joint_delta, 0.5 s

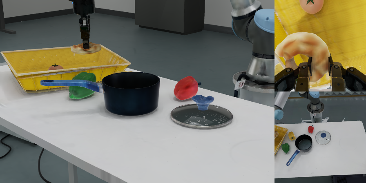R joints 89 -115 -88 -67 90 9, 637 -144 123, 0 0 -100, -17 -99 0, 29. Camera 835 1411 479, -23 -92 -32, -97 24 -1

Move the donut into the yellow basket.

R431474529496499431471
